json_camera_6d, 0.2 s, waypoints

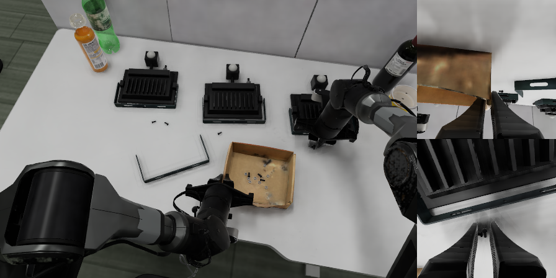R 285 8 769, 1 45 89, 95 27 -14, 14. L 35 98 685, 18 -32 93, -98 -12 15, 6. Camera 705, 0 -45 -89
{"right": {"position": [0.285, 0.008, 0.769], "rotation": [0.301, -0.852, 0.428, 0.954, 0.266, -0.141], "gripper": 0.014}, "left": {"position": [0.035, 0.098, 0.685], "rotation": [-0.061, 0.939, 0.338, -0.981, -0.119, 0.151], "gripper": 0.006}}

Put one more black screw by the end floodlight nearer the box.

{"right": {"position": [0.275, -0.001, 0.736], "rotation": [0.254, -0.864, 0.434, 0.967, 0.224, -0.119], "gripper": 0.036}, "left": {"position": [0.035, 0.098, 0.685], "rotation": [-0.062, 0.939, 0.339, -0.981, -0.119, 0.151], "gripper": 0.003}}
